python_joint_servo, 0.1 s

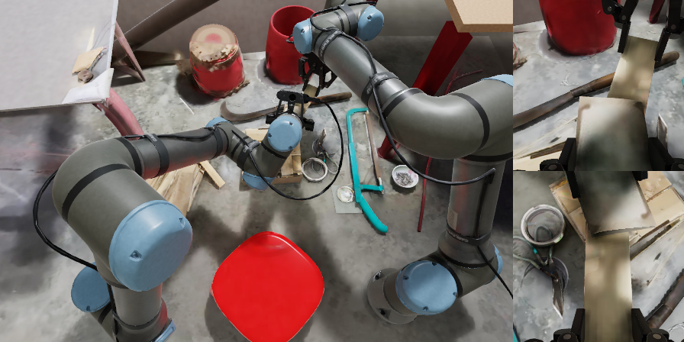R joints -66 -124 -67 -93 106 -128, 626 -169 192, -32 19 -93, 50 87 1, 43. L joints -130 -112 -108 -10 109 -22, 508 -100 192, 69 -17 -70, -21 -98 2, 65. Camera -96 3 999, 46 1 -89, 1 -100 -1
right.servo_j([-1.147, -2.156, -1.161, -1.619, 1.853, -2.230])
right.gripper.move(0.043)
left.servo_j([-2.266, -1.963, -1.876, -0.171, 1.900, -0.382])
left.gripper.move(0.065)

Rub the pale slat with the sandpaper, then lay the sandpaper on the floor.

right.gripper.move(0.003)
left.servo_j([-2.264, -1.996, -1.839, -0.166, 1.904, -0.376])
left.gripper.move(0.025)
